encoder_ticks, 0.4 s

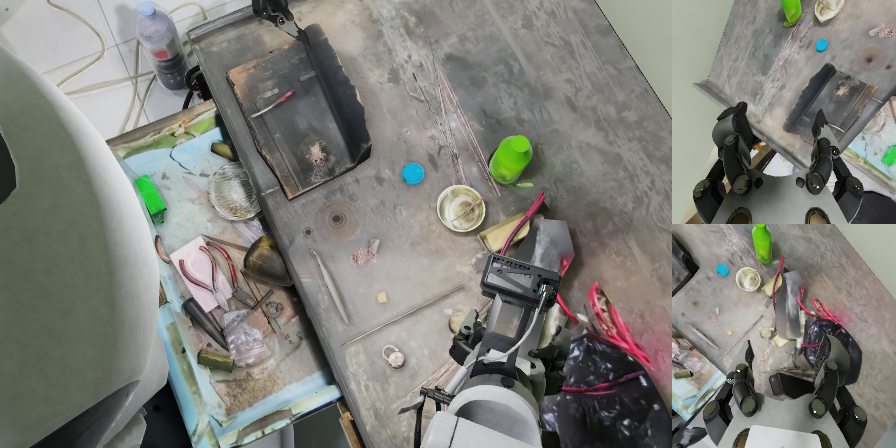R joints -93 -65 91 -123 -64 -27 65, 401 -211 181, 59 35 -73, 63 -76 14, 89. L joints 87 -52 -88 -113 68 -48 -43, 418 238 194, 51 -46 -72, -84 -43 -32, 81. Camera 174 -215 941, 15 26 -95, 87 -50 0
994,1312,3079,646,1316,1745,2786,89,3043,1459,1049,765,2821,1505,1561,81

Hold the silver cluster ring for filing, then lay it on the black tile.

1000,1362,3043,665,1339,1662,2798,76,2968,1575,1165,821,2941,1416,1741,65
